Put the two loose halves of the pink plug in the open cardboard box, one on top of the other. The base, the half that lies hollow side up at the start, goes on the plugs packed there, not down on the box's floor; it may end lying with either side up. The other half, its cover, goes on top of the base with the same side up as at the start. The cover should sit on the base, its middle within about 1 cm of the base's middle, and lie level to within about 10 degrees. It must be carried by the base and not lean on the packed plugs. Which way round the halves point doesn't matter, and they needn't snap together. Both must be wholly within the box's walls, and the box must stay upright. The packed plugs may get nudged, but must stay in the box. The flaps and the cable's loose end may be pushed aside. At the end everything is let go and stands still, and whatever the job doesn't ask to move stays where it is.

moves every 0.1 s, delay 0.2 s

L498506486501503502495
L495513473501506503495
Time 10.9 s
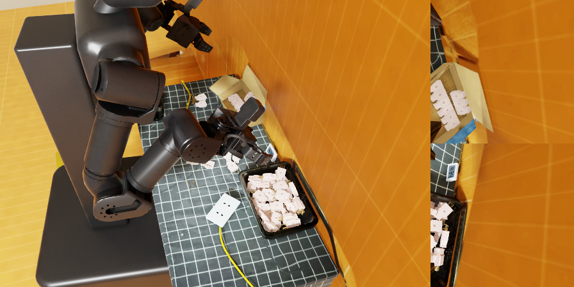C547 R537710444571560537544503410105e432701396 L501707576582557503503500400105e391701539

L494516465501508504500
L496512477500505503500
L497511476500505503495
L495514471501506503495e482490504
L494516464501508504500e480488505
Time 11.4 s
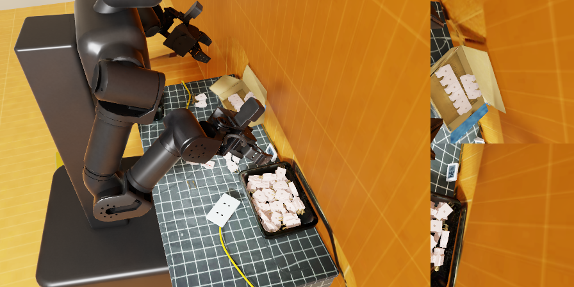C547 R537710444571560537544503410105e432701396 L499713564579561496494501400100e386699538

L494512476501506503500
L496511476501505503495
L495514471501506503495
L494516464500508504500
L495512476500506503500
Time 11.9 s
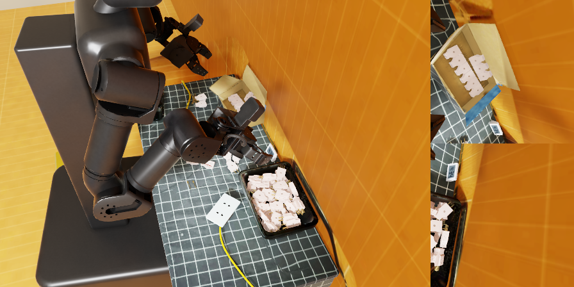C547 R537710444571560537544503410105e432701396 L497720550575566489483503401093e380695539

L496511476501506503495
L495514471502506503500
L493516464501507504500
L495511474500506503500e499497509
L496511475500506503495
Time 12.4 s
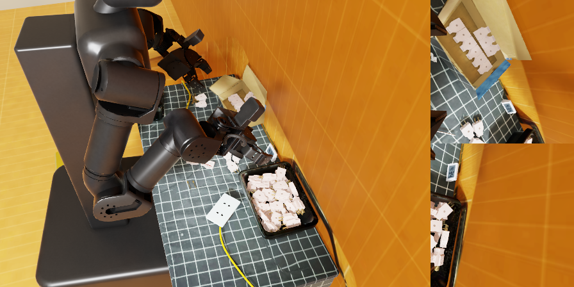C547 R537710444571560537544503410105e432701396 L494727536569570483472504404088e378693542

L495513472501506503495
L494516465500507504500
L496511476500505503500
L496511476501506503495
L495514472502507503495
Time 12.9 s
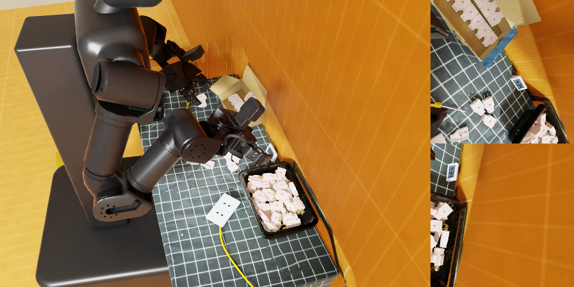C547 R537710444571560537544503410105e432701396 L491733522563574476463502407083e380693545

L494516465501508504500
L496511476500505503500
L497510476500505502495
L496514472501506503495
L494515467501508504500
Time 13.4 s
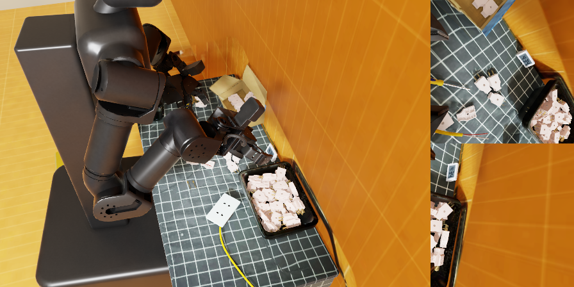C547 R537710444571560537544503410105e432701396 L489739510557577472453502412078e385696547

L496510477501506503500
L497509481501504502495
L498509483501504502495
L497508482500504502500
L498506486501503501500
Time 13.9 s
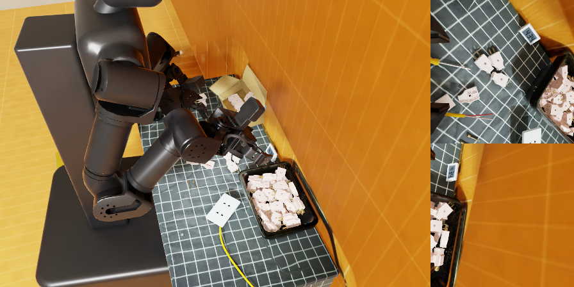C547 R537710444571560537544503410105e432701396 L487745497549581468445501417071e390699547

L498505489
L499504491500502501500
L499503493
L500502494e502503494
L499503494500501501500
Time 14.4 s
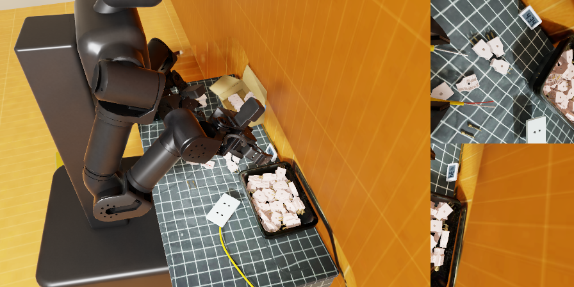C547 R537710444571560537544503410105e432701396 L486747492547582467442501419071e393700546

L498503494
L499502495501502501500
L500502496
L501501498e499501496
Le497500496
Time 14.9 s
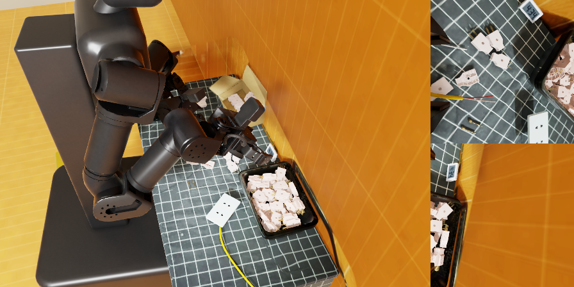C547 R537710444571560537544503410105e432701396 L485749490545583466440500420071e394701544

L499500498
hold
hold
hold
hold
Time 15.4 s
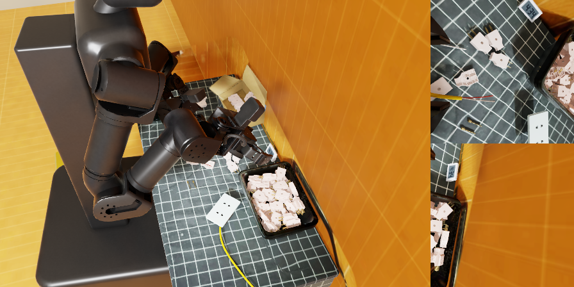C547 R537710444571560537544503410105e432701396 L486749490545583467440500420071e395701543

L505513494500499500478
L511525488499497500478
L506520491500498501484
L507521492500497501500
L512524489500496500500
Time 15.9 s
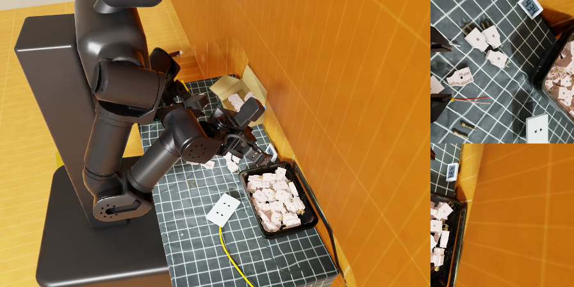C547 R537710444571560537544503410105e432701396 L488755486546583467442500419050e395702539

L509522491500496500500
L507519492500496501500
L506517492500496501500
L506515492
L505512495500498500500
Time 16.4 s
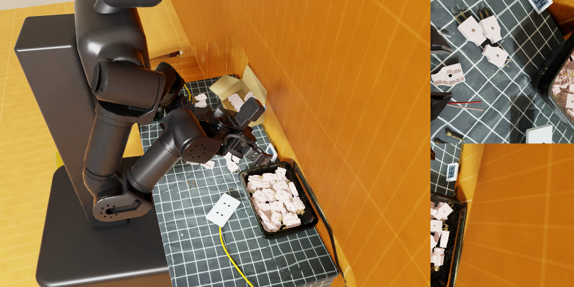C547 R537710444571560537544503410105e432701396 L493764480548582470447500415049e396704531

L504508497
L504507498e506502504
L504507499e508502507
L505505500
L503504498
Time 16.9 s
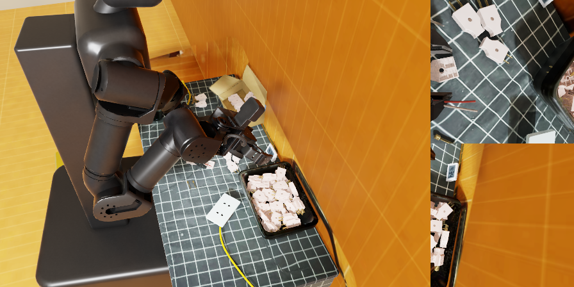C547 R537710444571560537544503410105e432701396 L495769478548582471449499414049e398705529

L503504498
L504504498
L503502499e507501507
L502501500500499500472e507501509
L503501501501500500472
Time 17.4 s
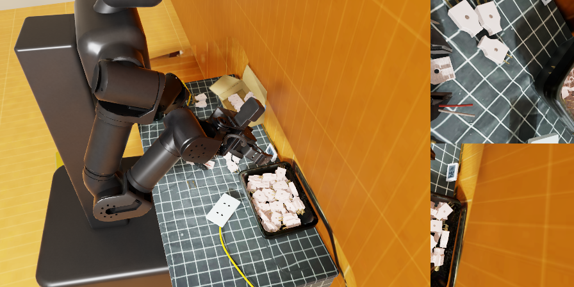C547 R537710444571560537544503410105e432701396 L495771477548582470449499414049e400705529

L502501500500500500480
L500501501500500500488
L500501501500500500488
L500501501500500500488
hold
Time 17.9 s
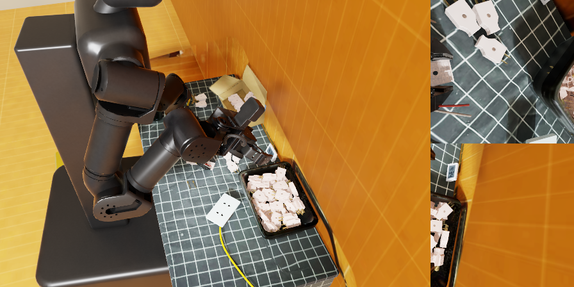C547 R537710444571560537544503410105e432701396 L496771477549582471449499414033e401705531

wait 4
L502480508500496499490
L504458515500492498490
L508444516499490496490
L509444515498489495490
L513452524498487495490
L516458532499485496490
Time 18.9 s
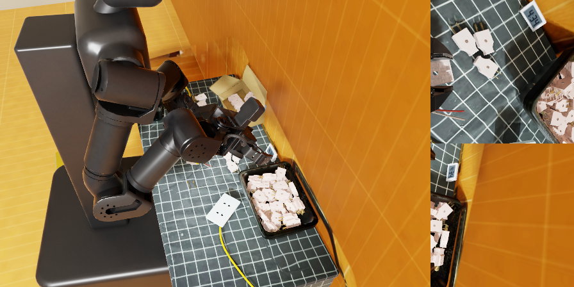C547 R537710444571560537544503410105e432701396 L497754484554581478461501408033e399705528

L517473536500485496490
L517484532499486496490
L515492532500487497490
L516491532500488497490e505501498
L516492533500488497490e507502499
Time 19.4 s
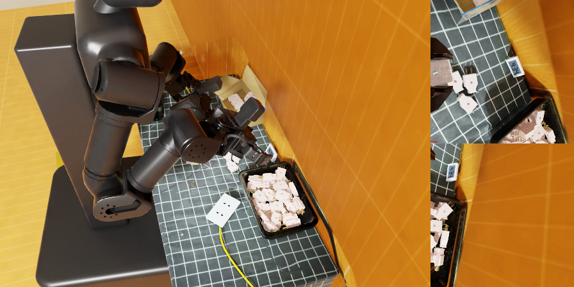C547 R537710444571560537544503410105e432701396 L505742500562578491484502401033e398705521

L517492534500488497490
L517492532500488497490
L517493533500487497490
L517493533500487496490
L517493532500488496490e512503507
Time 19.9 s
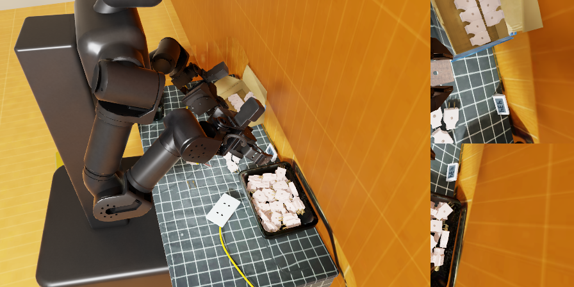C547 R537710444571560537544503410105e432701396 L513740517566575506506502400033e402705519

L517493534500488497490
L517493535500488497490
L517498533500489498490
L517504533499489500490
L516506531499490500490
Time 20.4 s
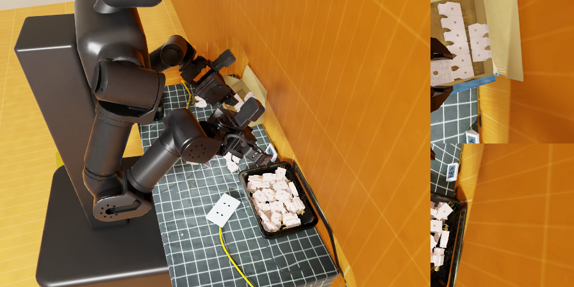C547 R537710444571560537544503410105e432701396 L520738533566572519527501404033e408707520

L515515525499494502490
L512525518498497505490
L511527514497498506490e517501520
L508516508498499503490e510500521
L506513509499500502490
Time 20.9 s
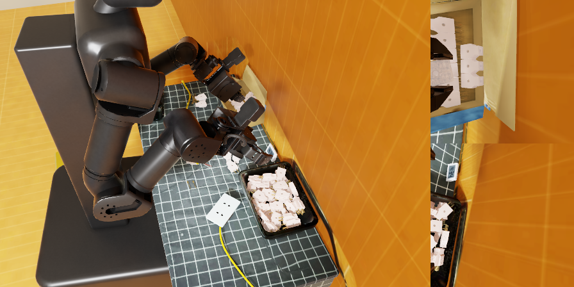C547 R537710444571560537544503410105e432701396 L526748544559577523536500407033e416708525

L506514505499500503490
L506513505499500503490
L505509504e506498518
L504507504499500501490e503498521
L503507502
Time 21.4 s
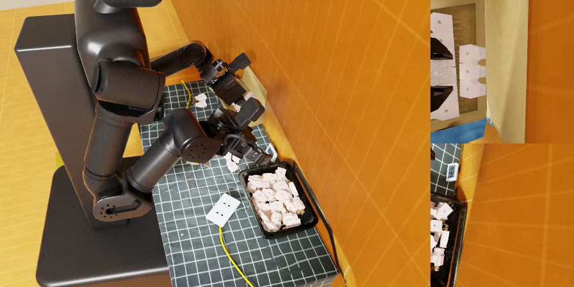C547 R537710444571560537544503410105e432701396 L528755548555580522537500407033e421707531

L505504499499500501490
L504504499
L504502500e503497517
L503503500500500501490e502496520
L503504501
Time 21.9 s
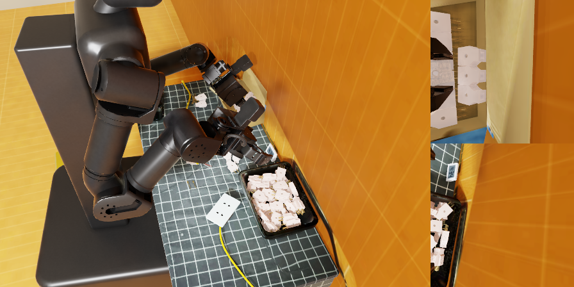C547 R537710444571560537544503410105e432701396 L529758549553582521537500407033e422707537

L504501497
L503499498
L502498498e501499506
L502498498e501499506
L502498498
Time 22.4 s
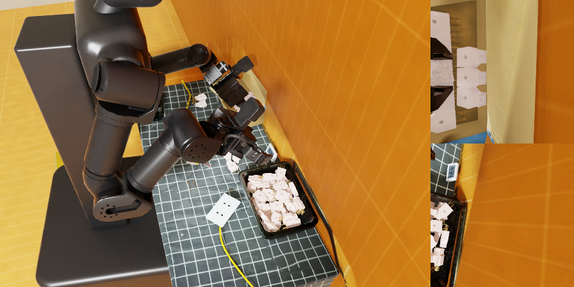C547 R537710444571560537544503410105e432701396 L529760550552583522538501407033e422706541

L503498497
L502499498
hold
hold
hold
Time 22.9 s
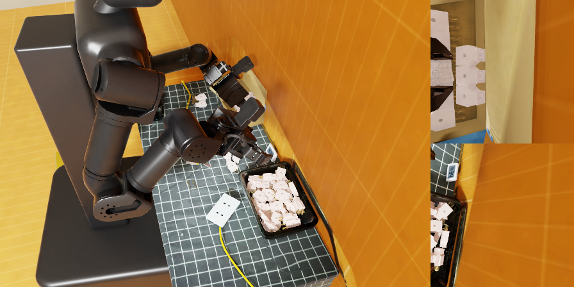C547 R537710444571560537544503410105e432701396 L530759549552582522537501407033e422706542

hold
L500500501500500500514
L500500501500500500513
L500500500500500500510
hold
hold
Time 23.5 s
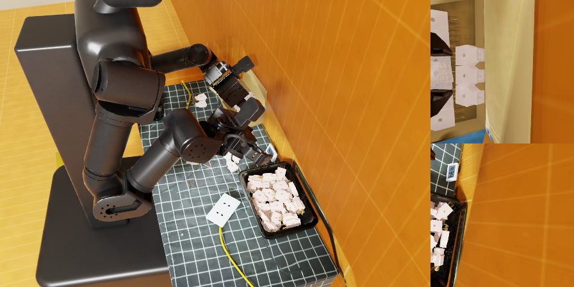C547 R537710444571560537544503410105e432701396 L530759549553582522537501407044e421706542

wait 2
L487482490501501497500
L474463481502502493500
L471465475501508493500
L473473476501514495500
L480486479501518497500e476487532
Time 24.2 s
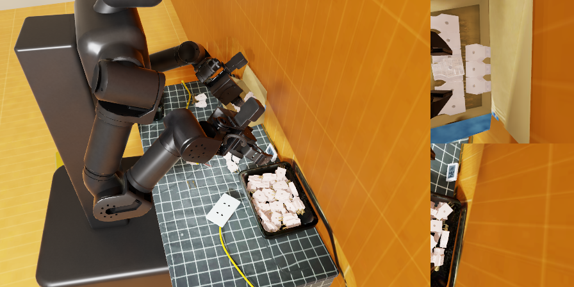C547 R537710444571560537544503410105e432701396 L523749543559578520532500405044e413705544

L485496481500520499500e485485536
L487501484501520500500
L488501483501519500500
L488502483501519500500
L489501483500520500500
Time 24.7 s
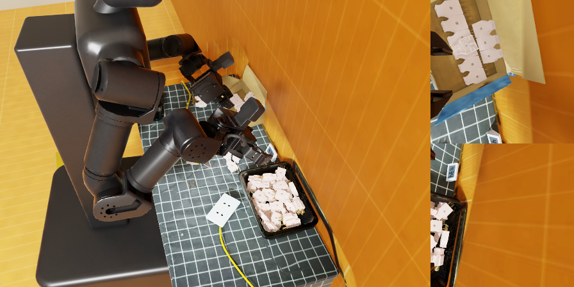C547 R537710444571560537544503410105e432701396 L515746533565576499499500400044e404698558

L489500484500520500506
L489500484501520500505
L489501483501520500505
L489500483501520500500
L489500484500520500500
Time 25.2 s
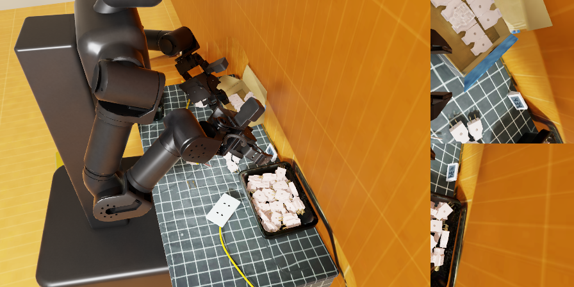C547 R537710444571560537544503410105e432701396 L509746525560576476463499407049e405689573

L489501483500520500500
L489502484501519500500
L488502484501519500500
L489501485500520500500
L489501485500520500500
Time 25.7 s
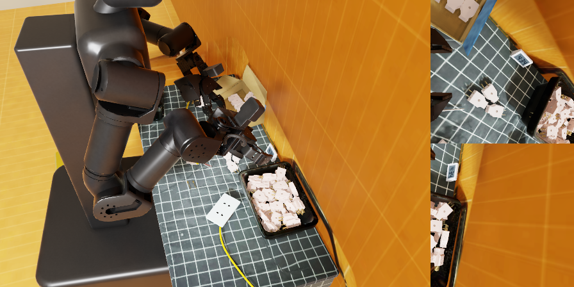C547 R537710444571560537544503410105e432701396 L503746516547576456432500426050e410681582

L489502485501519499500e509496504
L488502484501519500500e509498502
L488502484500520500505
L490501485500520500505
L489503486501519500505
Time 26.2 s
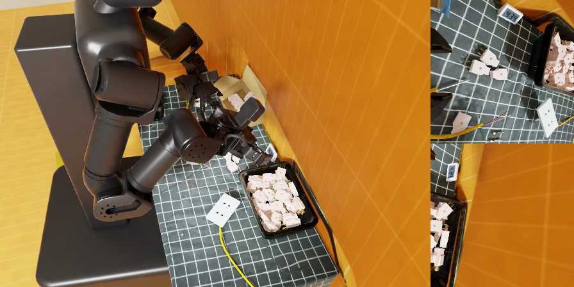C547 R537710444571560537544503410105e432701396 L497747507529576442410500456051e416678585

L489502485500519500500
L488501484500520500500
L490501485500519500500
L490502485500519500500
L490503486501519500500
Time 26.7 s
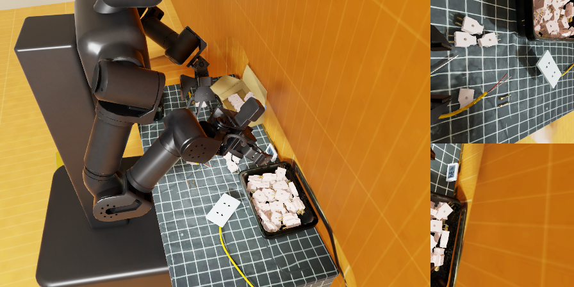C547 R537710444571560537544503410105e432701396 L491747499506576435400500490056e423679585

L494502492501511500500
L497507495500506499500
L497511497500506500500
L496512497500505501500
L498509499500504500500e500506495
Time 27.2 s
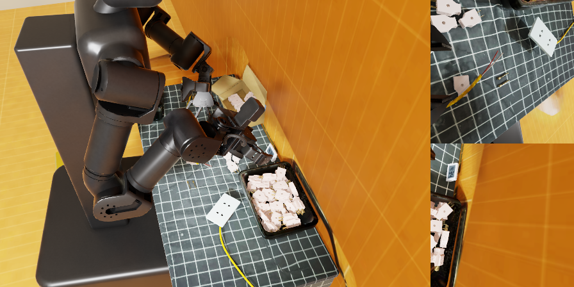C547 R537710444571560537544503410105e432701396 L487750495493576436401500511056e428681583

L498507499500503500500
L499506498500502500500
L499505499
L498506498500502500500
L498506498500503500500
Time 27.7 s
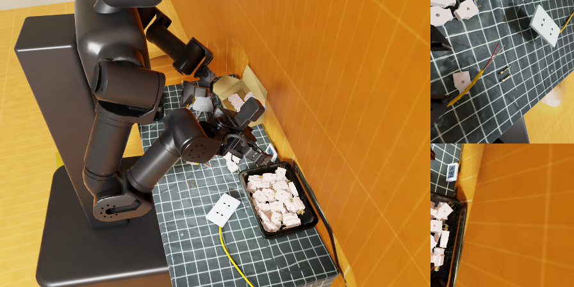C547 R537710444571560537544503410105e432701396 L487753494490576436401500516056e429683581

L498505499
L499502500
hold
hold
hold
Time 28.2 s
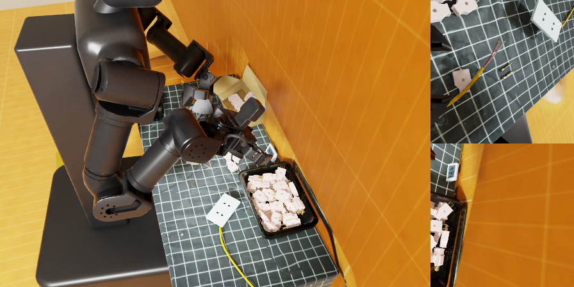C547 R537710444571560537544503410105e432701396 L486755494488576436402500519056e430684579

L501514494501501500500
L501528488
L500528488
L496526490
L494524489
L492517491
L490509492
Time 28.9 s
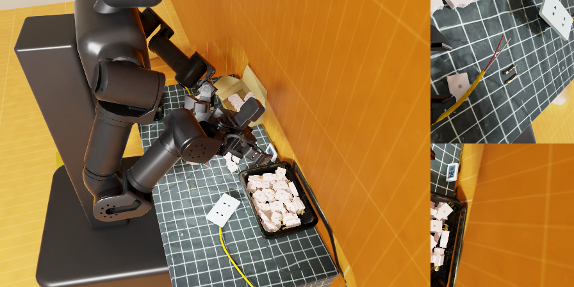C547 R537710444571560537544503410105e432701396 L486767488488577437402500519056e432688574

L489504492
L487502490
L490502492
L494501495
L495502495
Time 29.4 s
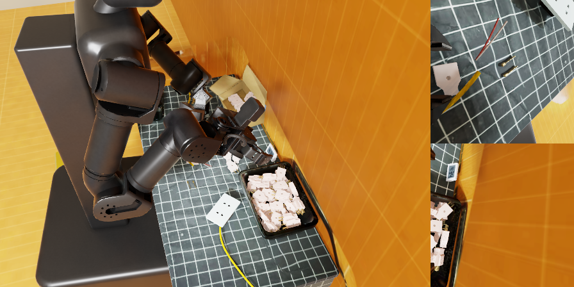C547 R537710444571560537544503410105e432701396 L481770484487577437402500519056e431690572

L496502495
L495502495
L496502495
L496502495
L497502496
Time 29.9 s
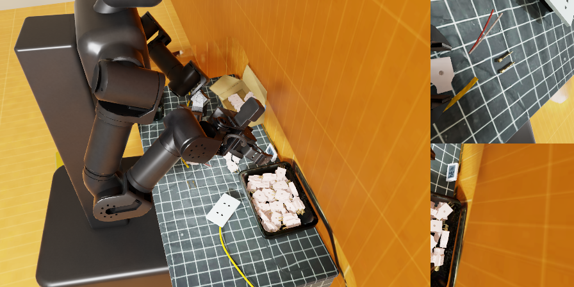C547 R537710444571560537544503410105e432701396 L479771482488577437402500519056e430691571

L498502497500501500478
L499502497500500499478
L499502499500500500485
L499502500500500500488
L499501500500500500488
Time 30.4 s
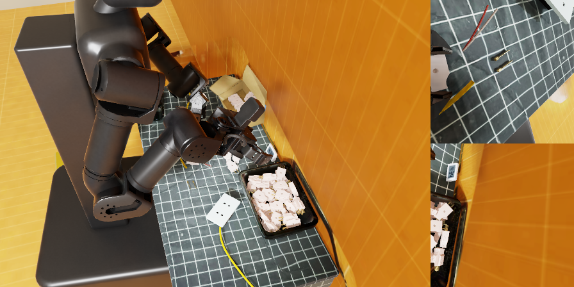C547 R537710444571560537544503410105e432701396 L479771481488577437402501520047e430692570

L499501501500500500488
hold
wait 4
L500484515501493501490
L500466530501485501490
L507460532499482499490
